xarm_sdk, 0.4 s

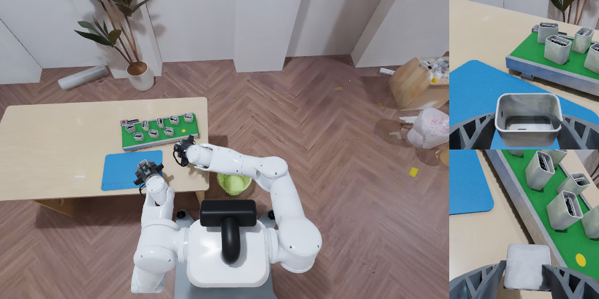R 510 234 100, 52 54 -67, 85 -29 44, 37. L 400 404 110, 69 53 -50, 61 -79 1, 46. Camera -83 3 1227, 46 1 -89, 0 -100 -1
right.set_servo_cartesian([510.3, 234.3, 99.9, 146.7, -37.3, 93.1])
right.set_gripper_position(366)
left.set_servo_cartesian([400.3, 403.9, 110.5, 179.0, -60.2, 38.4])
left.set_gripper_position(464)

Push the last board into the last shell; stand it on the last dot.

right.set_servo_cartesian([498.8, 206.9, 137.5, 134.9, -10.1, 141.0])
right.set_gripper_position(296)
left.set_servo_cartesian([410.0, 307.4, 135.7, 180.4, -53.7, -2.9])
left.set_gripper_position(401)
